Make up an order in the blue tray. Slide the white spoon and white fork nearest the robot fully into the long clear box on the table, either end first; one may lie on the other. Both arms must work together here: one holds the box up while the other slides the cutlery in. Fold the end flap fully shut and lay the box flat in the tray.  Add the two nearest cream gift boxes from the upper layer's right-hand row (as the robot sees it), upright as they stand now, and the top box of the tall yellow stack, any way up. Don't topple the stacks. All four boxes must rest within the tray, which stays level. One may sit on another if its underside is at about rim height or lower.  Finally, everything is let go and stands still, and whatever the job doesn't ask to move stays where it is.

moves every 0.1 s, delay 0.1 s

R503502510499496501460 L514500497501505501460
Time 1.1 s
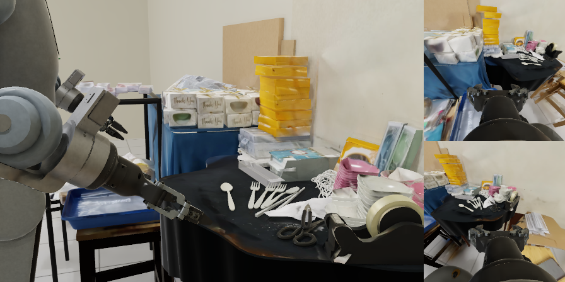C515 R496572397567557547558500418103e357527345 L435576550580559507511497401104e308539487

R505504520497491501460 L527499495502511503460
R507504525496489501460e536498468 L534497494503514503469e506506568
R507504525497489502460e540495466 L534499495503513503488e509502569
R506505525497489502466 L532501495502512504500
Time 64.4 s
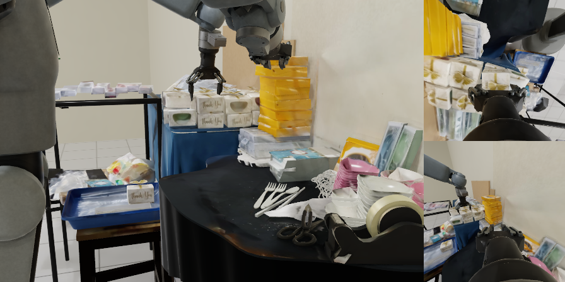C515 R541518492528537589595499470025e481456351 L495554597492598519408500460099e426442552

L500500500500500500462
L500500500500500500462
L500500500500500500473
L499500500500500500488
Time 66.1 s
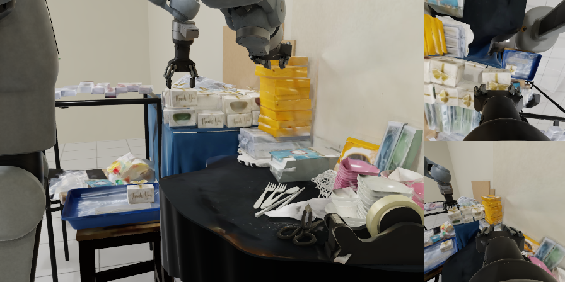C515 R541518492528537589595499470025e481456351 L471547588492598519407499462074e402426554

L469496484
L467496485
L468497486499502500490
L468499486e466497504
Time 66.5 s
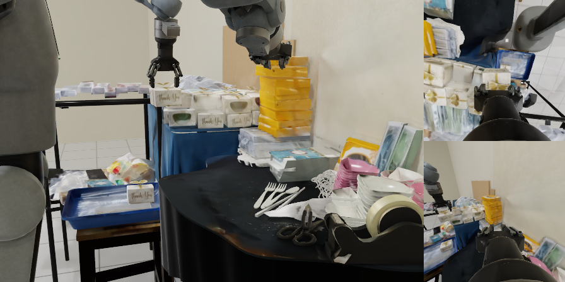C515 R541518492528537589595499470025e481456351 L459546583492598519407500464074e391422555

L468503487500502500490e467500505
L468506487
L470511488500502500490
L471515490
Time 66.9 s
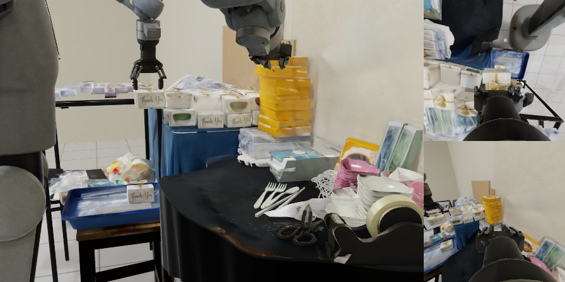C515 R541518492528537589595499470025e481456351 L446548578493598520406500467074e379422556

L473520493
L475523495499501500490
L478526496499502500490
L481528498
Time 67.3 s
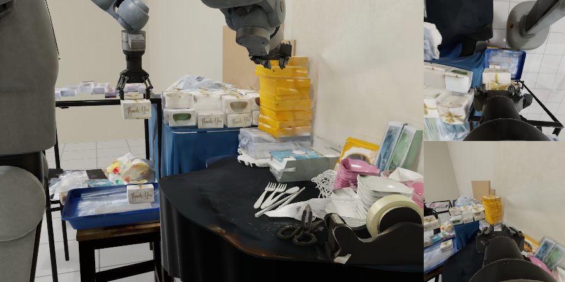C515 R541518492528537589595499470025e481456351 L436557576494598519405500468074e372424558

L483529499500501501490
L483531500
L484531500
L484531501500501500490
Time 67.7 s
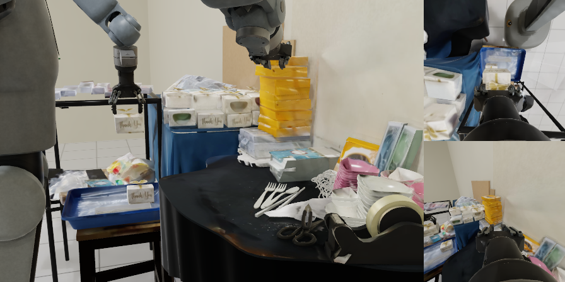C515 R541518492528537589595499470025e481456351 L429569576494598520405500470074e372429563

L484531501
L483532500
L484532500500501501490
L484531501
